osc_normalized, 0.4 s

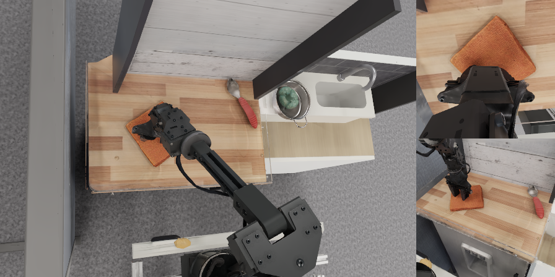R 287 112 19, 3 0 -100, -11 -99 0, 28. Camera 146 251 716, 18 -34 -92, -5 -94 34

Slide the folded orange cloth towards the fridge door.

[-0.063, 0.185, 0.004, 0.003, 0.008, 0.001, -0.11]
